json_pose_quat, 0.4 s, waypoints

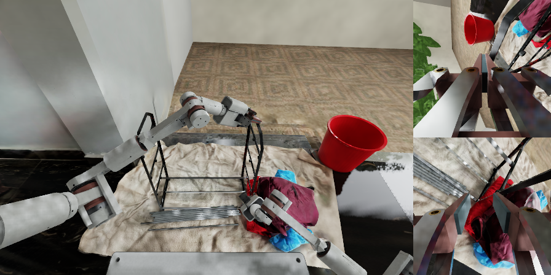R 524 -171 219, 57 -4 -82, 52 -75 40, 33. L 671 -182 559, 40 -73 -55, -26 49 -84, 0. Base. Camera 113 1 1029, 71 0 -71, 0 -100 0
{"right": {"position": [0.524, -0.171, 0.219], "rotation": [0.124, 0.896, 0.328, 0.271], "gripper": 0.033}, "left": {"position": [0.671, -0.182, 0.559], "rotation": [0.119, -0.214, 0.853, -0.460], "gripper": 0.000}, "base": [0.000, 0.000, 0.000]}

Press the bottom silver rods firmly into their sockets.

{"right": {"position": [0.531, -0.186, 0.238], "rotation": [0.086, 0.922, 0.171, 0.335], "gripper": 0.034}, "left": {"position": [0.670, -0.181, 0.555], "rotation": [0.117, -0.213, 0.861, -0.447]}, "base": [0.000, 0.000, -0.001]}
